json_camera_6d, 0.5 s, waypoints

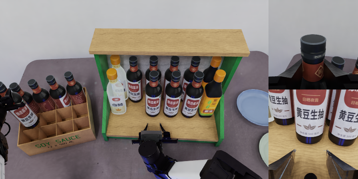R 80 149 859, 4 -61 79, 100 -2 -7, 47. L -452 11 738, -15 -70 70, 98 -19 1, 28. Camera 871, -5 -60 -80
{"right": {"position": [0.080, 0.149, 0.859], "rotation": [-0.062, -0.789, -0.611, 0.997, -0.022, -0.074], "gripper": 0.047}, "left": {"position": [-0.452, 0.011, 0.738], "rotation": [-0.122, -0.687, -0.716, 0.982, -0.190, 0.014], "gripper": 0.028}}

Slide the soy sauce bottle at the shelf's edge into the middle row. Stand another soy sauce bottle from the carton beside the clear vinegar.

{"right": {"position": [0.081, 0.149, 0.859], "rotation": [-0.062, -0.789, -0.611, 0.997, -0.022, -0.074], "gripper": 0.046}, "left": {"position": [-0.453, -0.014, 0.704], "rotation": [-0.050, -0.600, -0.799, 0.988, -0.149, 0.050], "gripper": 0.010}}
